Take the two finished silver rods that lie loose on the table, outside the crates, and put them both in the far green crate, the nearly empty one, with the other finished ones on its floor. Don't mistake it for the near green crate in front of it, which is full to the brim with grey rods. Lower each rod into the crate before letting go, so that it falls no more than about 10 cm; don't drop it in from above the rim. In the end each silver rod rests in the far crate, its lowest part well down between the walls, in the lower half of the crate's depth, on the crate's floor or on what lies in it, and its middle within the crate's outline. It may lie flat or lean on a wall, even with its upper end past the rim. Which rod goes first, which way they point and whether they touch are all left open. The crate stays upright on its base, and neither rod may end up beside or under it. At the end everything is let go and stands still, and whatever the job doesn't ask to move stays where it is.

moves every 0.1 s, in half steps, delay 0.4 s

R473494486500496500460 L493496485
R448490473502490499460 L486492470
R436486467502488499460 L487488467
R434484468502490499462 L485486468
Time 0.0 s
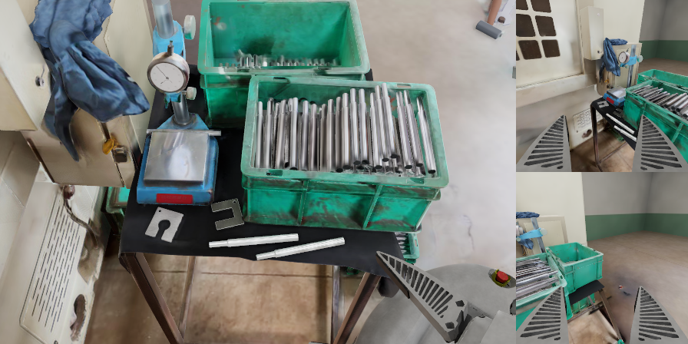C557 R603641402427536558563501578120e718592287 L525641300427536558562500578119e651587198

R434482468502490499472 L484486467e494478482
R435482470502488499495 L485488468e489476480
R435482470503488500500 L494494482
R435482470503488500500
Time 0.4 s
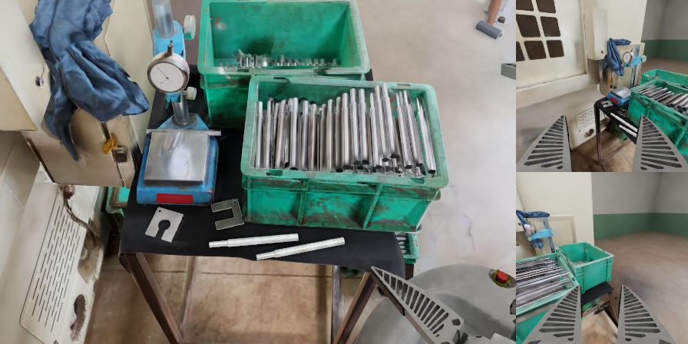C557 R592640396424537553557501582042e718597290 L521639294427537558562500578119e652584197

R435482470502490499500
R435482470503490498500
R437482468504490499500 Le490494487
R437482468504490499500 Le489492486
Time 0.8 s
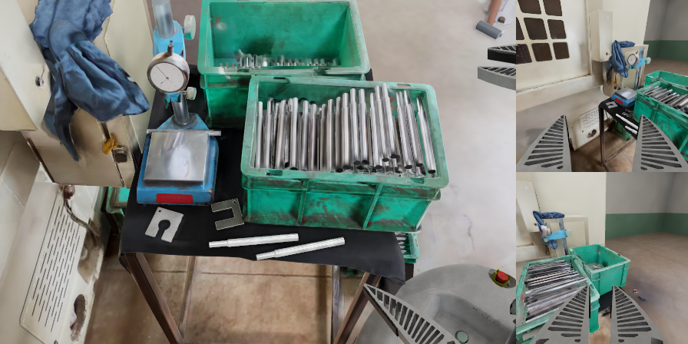C557 R579638389420537547550500586036e715607297 L519638289427536558562500578119e651581195

R438488467504490499500
R437490466503490498500
R439490464503490498500
R438490467504490499500e438538521
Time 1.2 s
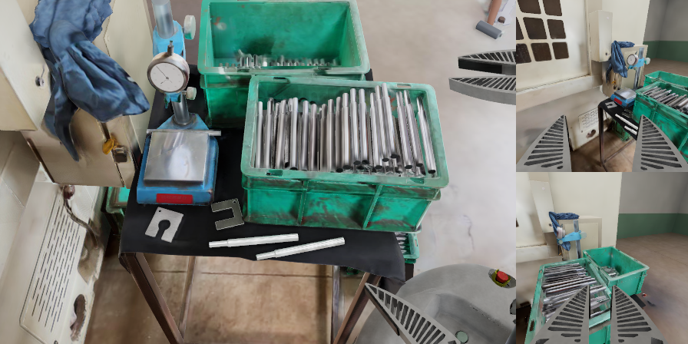C557 R566635381417538541544499590036e708618304 L520638290427536558563500578119e650581194

R440492466503492498500e437532514
R441494460500492497500
R442492462502492499500 Le490494490
R442494462503492498500 Le488494489
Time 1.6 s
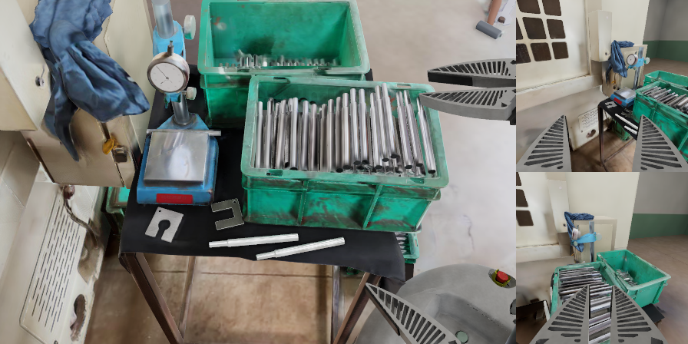C557 R554634373415539535537496593036e697627310 L520638290427536558563500578119e650580194

R443496461503492498500
R443496461503492498500
R445498457505492496500
R445498457505494496500e444500488
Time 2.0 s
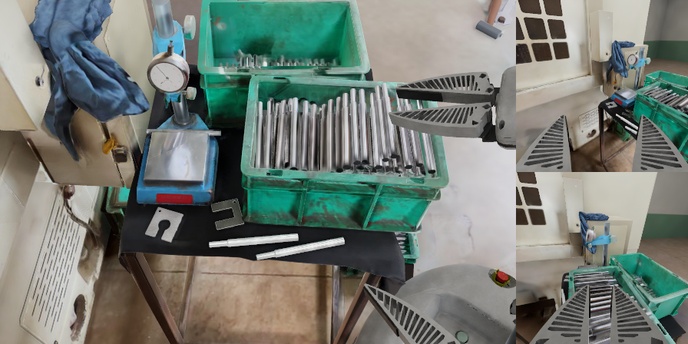C557 R542634363414541530531495595036e685631313 L519638289427536558562500578119e649580193

R445502457502494496500e447494481
R446506448502492496500
R447506450503492495500 Le490494490
R451518454502492493500 Le488494489
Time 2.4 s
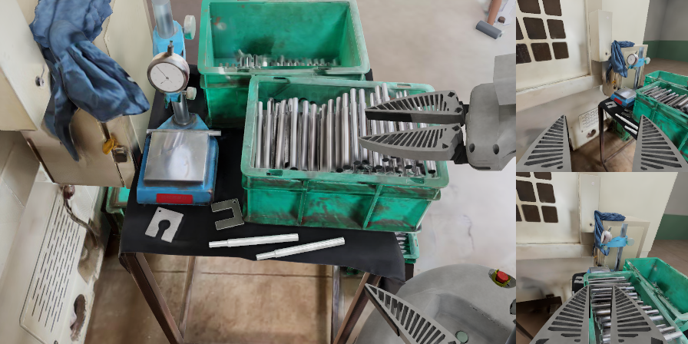C557 R532634354413542526525491596036e674633314 L520638289427536558562500578119e648579192

R454526458504492492500
R456530454503492490500
R465544462503492488500e463488489
R475558469503492485500e470490491
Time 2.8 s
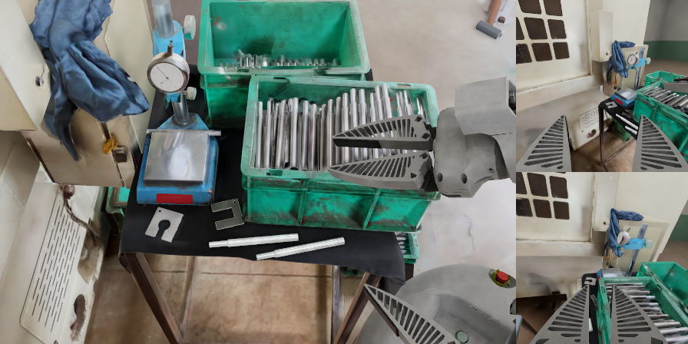C557 R521636344414545522519490598036e665632312 L519638289427536558562500578119e648579191

R480560472503492485500
R493562488503494485500
R503568498503496485500 Le490494490
R508572504503498485500 Le488494489
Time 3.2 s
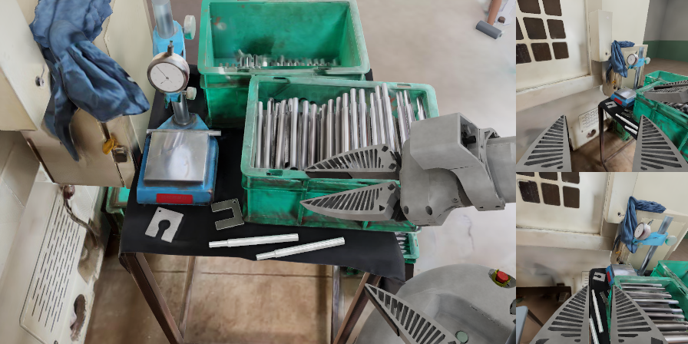C557 R514646336417553518513486598036e658631311 L520638289427536558562500578119e647578191

R513574507502498483500
R516568510503498485500
R517558512503498488500e500500497
R513546510500500490500e502498493
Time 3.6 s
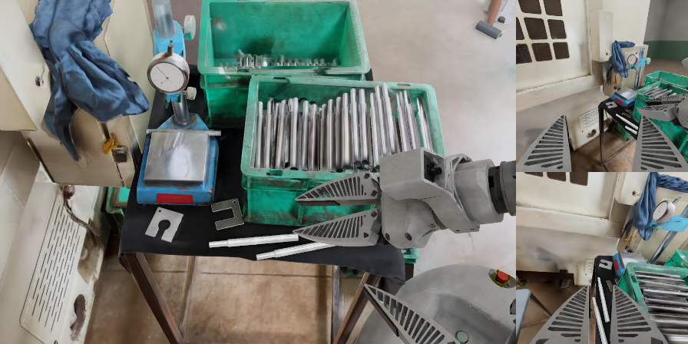C557 R514659335422561517508483598036e655631312 L519638289427536558562500578119e646578190

R511536504499500493500
R510530503501500494500
R508528504501500494500 Le490494490
R507524502 Le487494490
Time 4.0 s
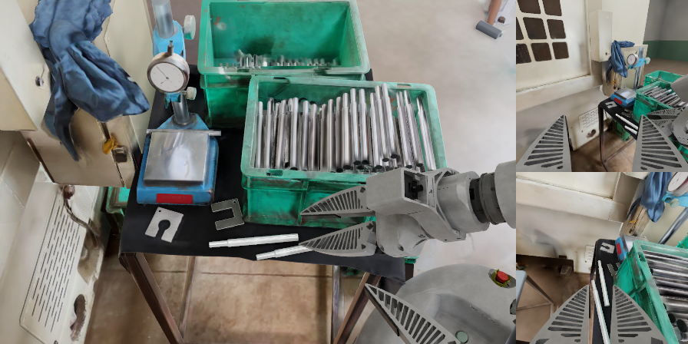C557 R517671337428567517505481598036e654631313 L520638289427536558562500578119e645578189

R505518503500500497500
R505516503
R504514502500500497500e500494487
R504514502e499492486
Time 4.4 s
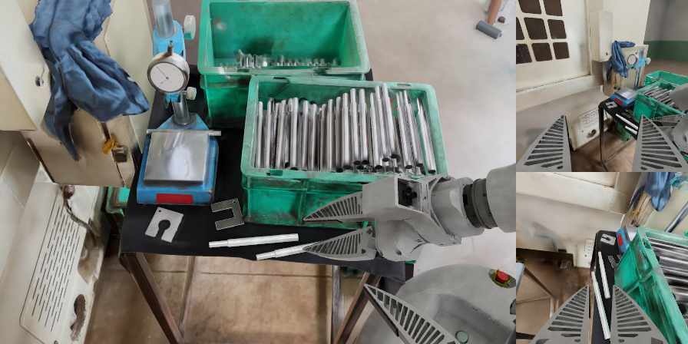C557 R518676338430570517505480598036e654631313 L519638289427536558562500578119e645577189

R504514499499500496500
R504514502
R502506503 Le488494492
R501502504 Le488494492
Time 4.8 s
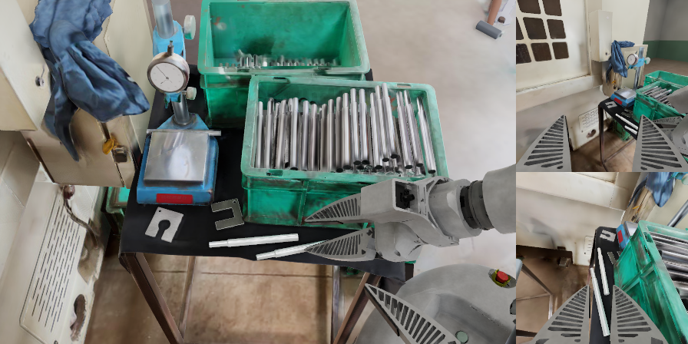C557 R519678338431571518504480598036e655631312 L520638289427536558562500578119e644577188

R499500506
R499500506
R501500504e501496492
Re501496492
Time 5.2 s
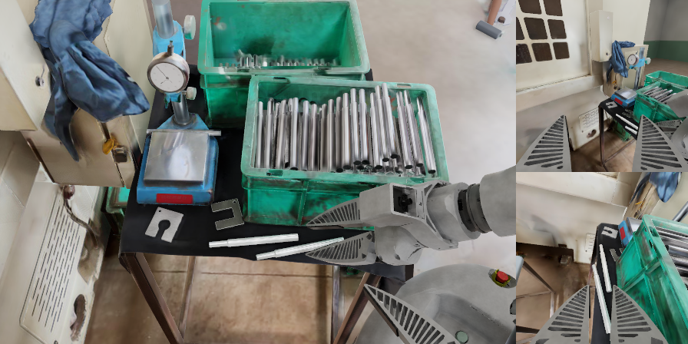C557 R520680338433572517504480598036e655631311 L519638289427536558562500578119e643576187

hold
hold
hold
hold
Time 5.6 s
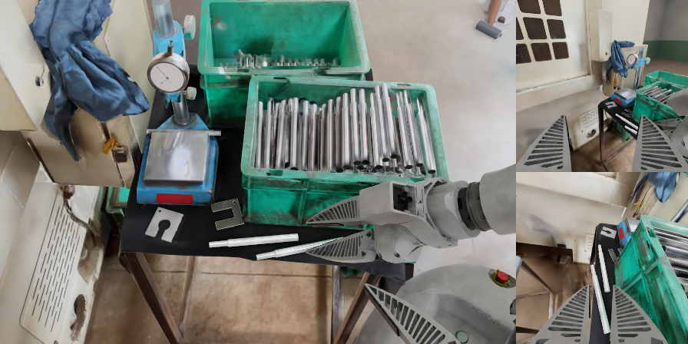C557 R520680338432572518504480598036e654630311 L520638289427536558562500578119e643576187

hold
R488526502500494497489
R478550502499490496489
R478544505500492497500
R484530505502498496500
R490520503
R493510501
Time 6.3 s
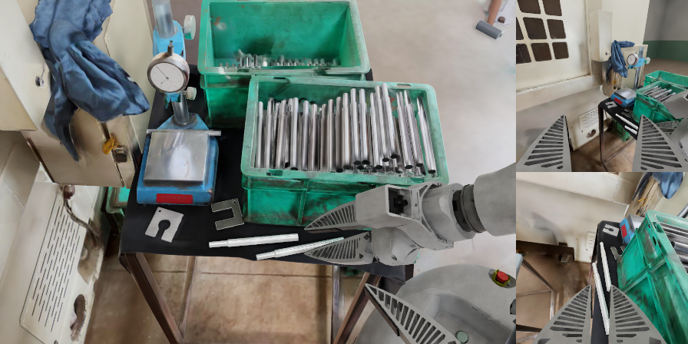C557 R518686338434573515500480598024e653630312 L520638289427536558562500578119e643576187

R496504501
R497504500
R499504498498500501495
R499502498498500501495
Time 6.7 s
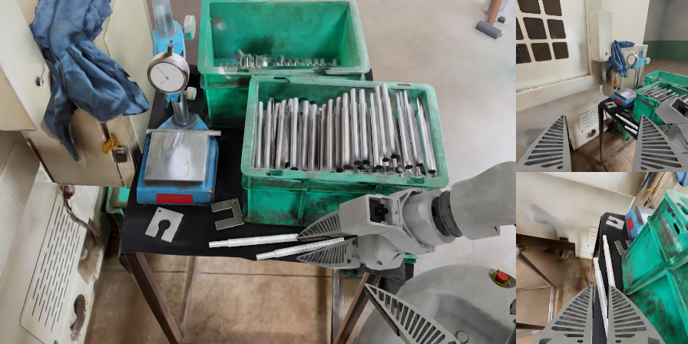C557 R516691339435574515499479598024e651630313 L520638289427536558562500578119e643576187

R500500497500500500494
hold
hold
R500502497
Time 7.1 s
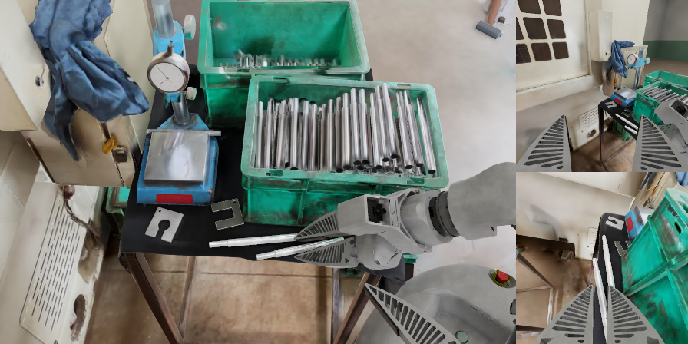C557 R516691339434574515499480598019e651630313 L520638289427536558562500578119e643576187

R500502497500500500486
R499500496500498500485
R500498497500498500490
R500494497500500500490e499496493
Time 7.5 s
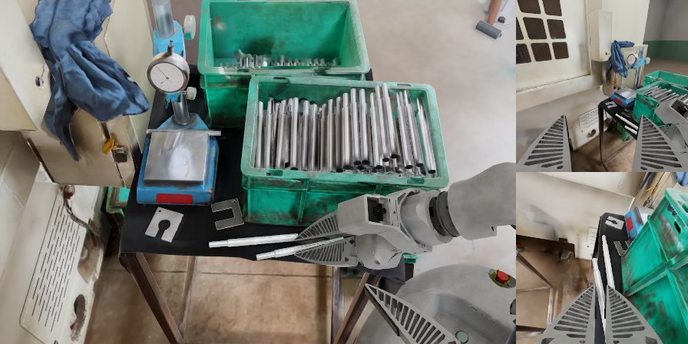C557 R516691340434574515500479598015e651630313 L520638289427536558562500578119e643576187

R499482493498500501490e501496489
R500470487498498504490
R499444486500496510490
R500426484500496516490
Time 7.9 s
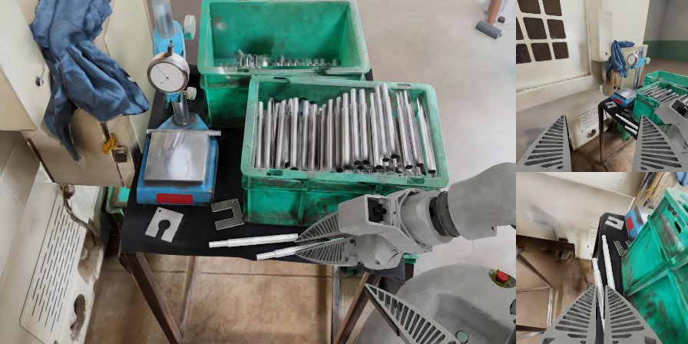C557 R516691340434574516499479598011e652631313 L520638289427536558562500578119e643576187

R503454490500498510490
R503488495
hold
hold
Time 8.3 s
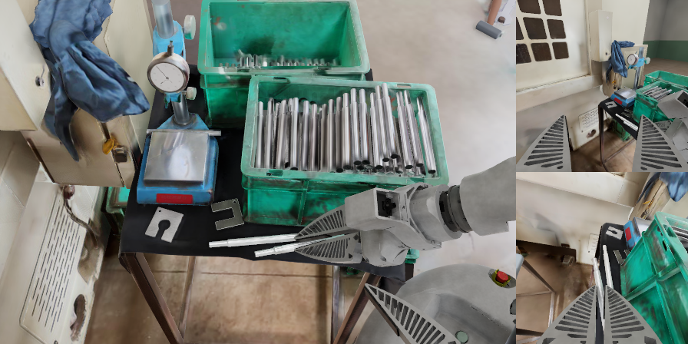C557 R515680337429569513499480598011e653631312 L520638289427536558562500578119e643576187

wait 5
R488452494498504507490
R477404487496506514490
R469382486494506518490
R468380495494508518490
R468380515494510515490
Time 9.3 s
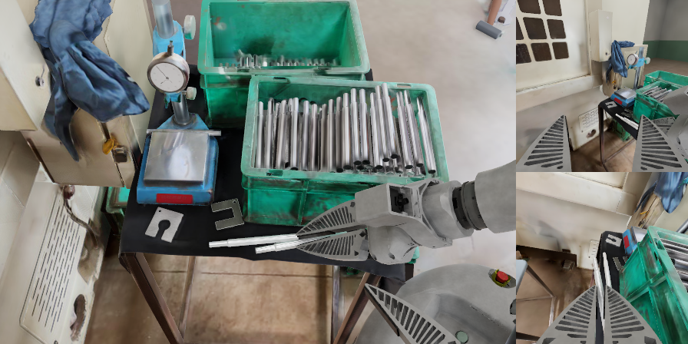C557 R515676336428567514500479598011e655630311 L520638289427536558562500578119e643576187

R468384530494508515490
R471400556496508514490
R476420575495508509490
R482448578495506507490
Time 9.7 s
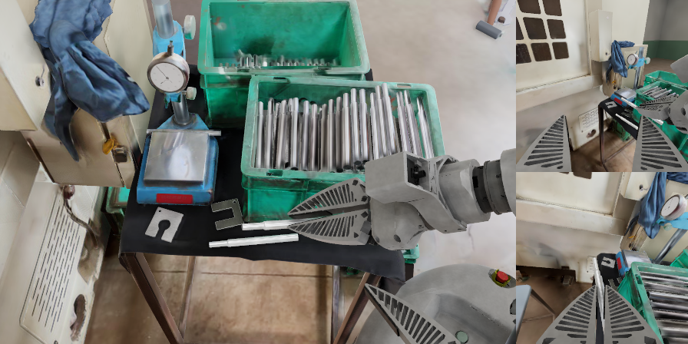C557 R510653335422560516508484598011e650628308 L520638289427536558562500578119e643576187

R486468570495504504490
R490476571497504502490
R492482570498504501490
R494490573
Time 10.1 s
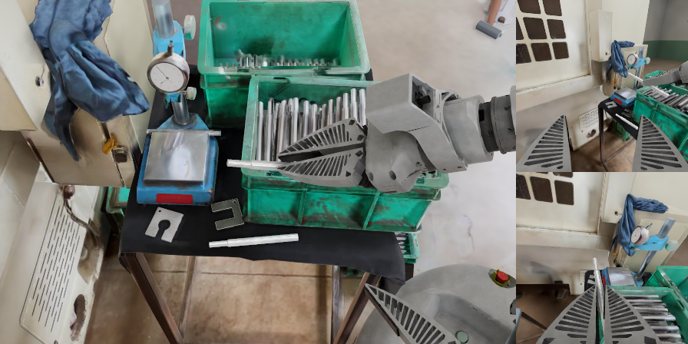C557 R506638348419555518513488598011e642625308 L520638289427536558562500578119e643576187

R494494573498504501490
R496494575
R493494569497502500490
R493494572
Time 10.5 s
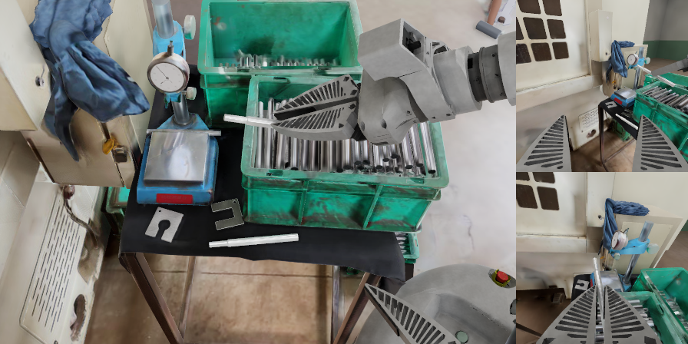C557 R505635363419555519516490598011e636624314 L520638289427536558562500578119e643576187

R493492575
R494492573500502500490e472492535
R493492572498502501490e471488531
R491492569498502501490
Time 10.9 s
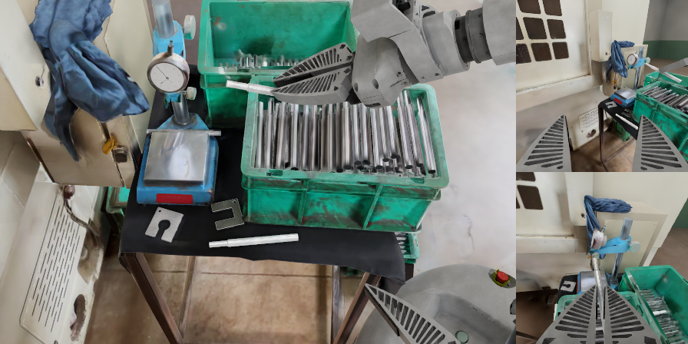C557 R505636378420556520519492598011e631625322 L520638289427536558562500578119e643576187

R492492570497502500490
R493492572
R493496572499502498490
R493500572
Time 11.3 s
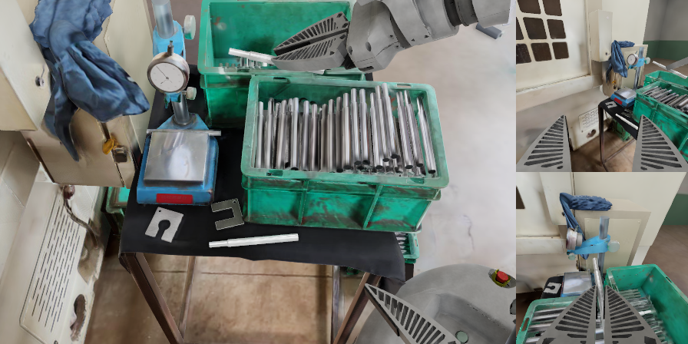C557 R505636393421557521521493597011e626624330 L520638289427536558562500578119e643576187

R492500570497500500490
R492512567498500497490
R492520565496500495490
R491522563496500495490
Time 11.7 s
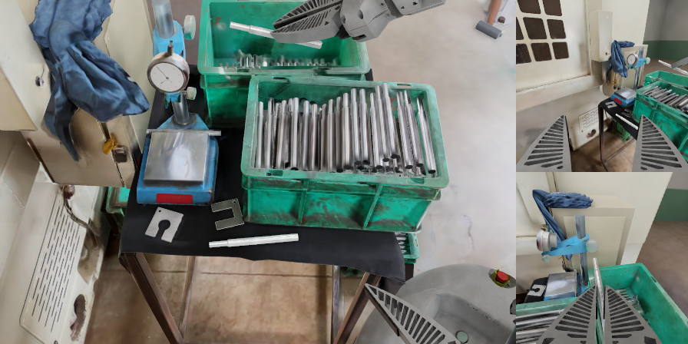C557 R505637408422559522523494597011e621622339 L520638289427536558562500578119e643576187

R491532556497500492490
R492544547495500491490
R492548545495500491490
R490552533495500491490
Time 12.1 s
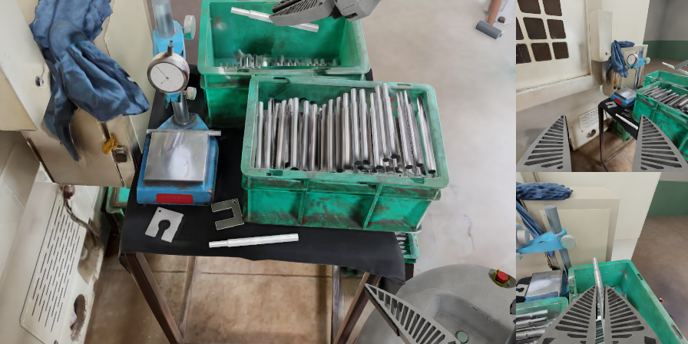C557 R505642421425562521524497597011e617620347 L519638289427536558562500578119e643576187

R490558523495498491490
R489560519494498489490
R490556513494498489490
R489546506497498492490
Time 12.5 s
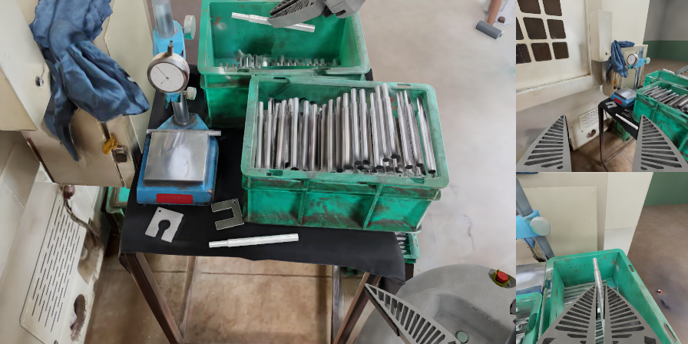C557 R504654430430569519525498597011e614616353 L519638289427536558562500578119e643576187

R491538502498498494490e494490518
R492530499496498495490e495492517
R495522504
R494512502499500498490
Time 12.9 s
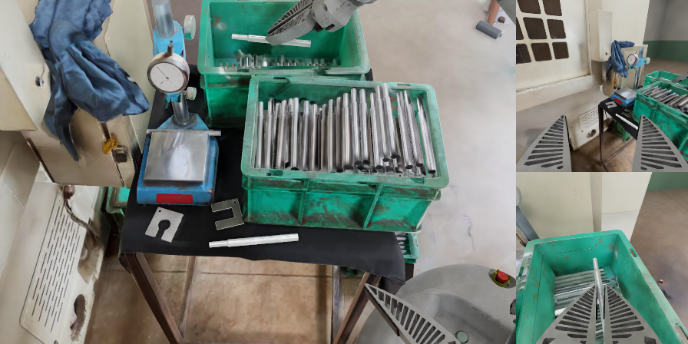C557 R504667432436575517524499597011e611613357 L520638289427536558562500578119e643576187

R493510501499500498490
R490508497497498500490
R490506497
R493504501497500500490
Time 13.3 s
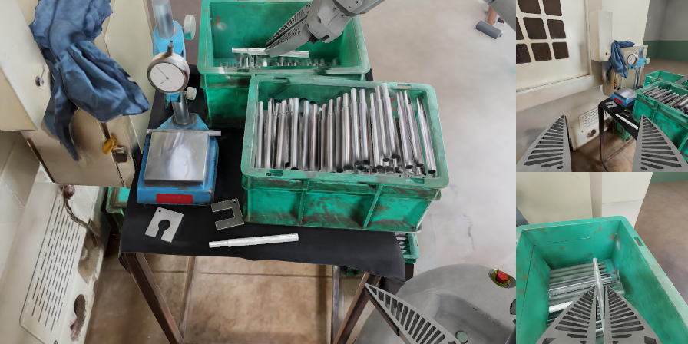C557 R503673432438577515523499597011e610611359 L520638289427536558562500578119e643576187

R494504502
R492502499499500498490
R492504496
R492498496e504500512
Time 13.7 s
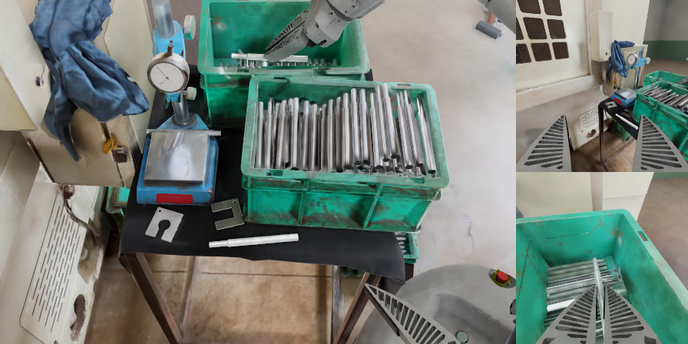C557 R503676432440579514523500597011e610610359 L520638289427536558562500578119e643576187

R492496496498498501526e504502512
R501498507500500500526
R497496502498500501520
R497496500
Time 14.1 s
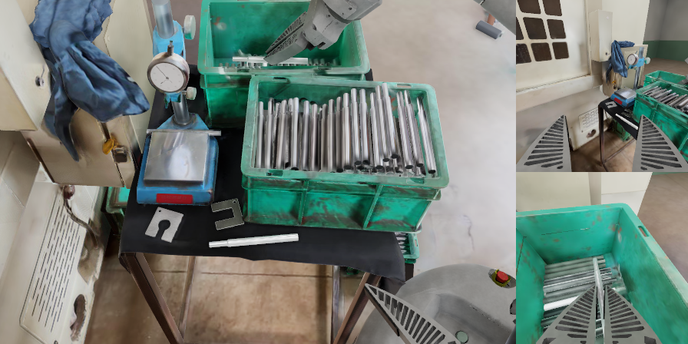C557 R502677431440579514523500597011e609609360 L519638289427536558562500578119e643576187

R496494498
R494494499
R494494499
R496494498
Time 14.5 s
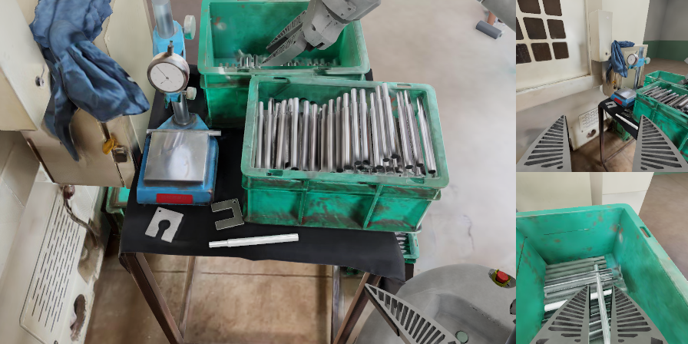C557 R503678432441580514523500597036e609609361 L519638289427536558562500578119e643576187

R496496498
R496496498
R496496498
R496496498
R496496498
R497496500
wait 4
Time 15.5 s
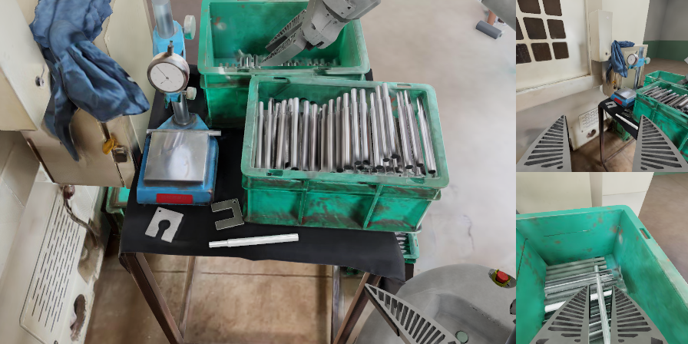C557 R502677432441579514523500597036e610610361 L519638289427536558562500578119e643576187

R505452496506502513500
R510402490510504525500
R519398475513504526500
R517404461511502524500
R510416441509500521500
R504426431509500518500
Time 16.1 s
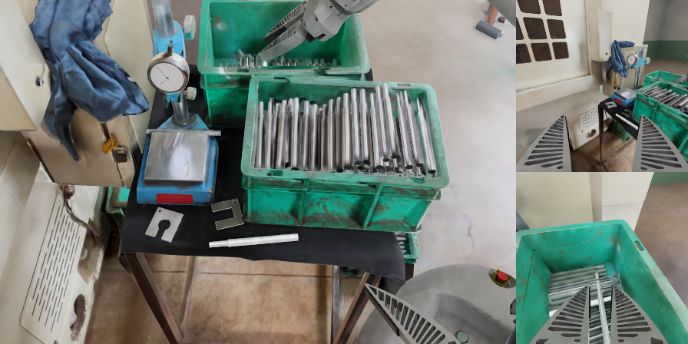C557 R502665432433572517524499597036e613614358 L519638289427536558562500578119e643576187

R498448427507500512500
R497468428503500508500
R497476431502498506500
R494484431504498505500
